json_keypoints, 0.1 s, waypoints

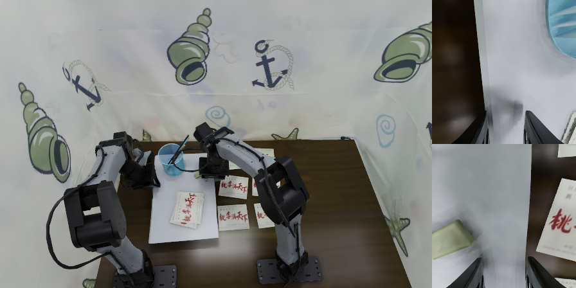R 307 5 77, -2 18 -98, -2 -98 -18, 34. L 290 209 82, -2 -36 -93, 0 -93 36, 28. Camera -110 -8 910, 56 -1 -83, -5 -100 -2
{"right": {"points": [309.7, -16.6, 194.6, 307.8, 31.8, 81.6, 306.8, -21.2, 71.8]}, "left": {"points": [291.7, 252.8, 193.6, 289.8, 186.7, 90.6, 289.7, 231.9, 73.0]}}

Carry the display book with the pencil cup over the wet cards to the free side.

{"right": {"points": [300.7, -58.0, 222.0, 300.3, 6.1, 117.0, 302.6, -44.8, 99.7]}, "left": {"points": [286.2, 185.9, 219.8, 288.9, 110.4, 123.5, 289.7, 153.7, 101.8]}}
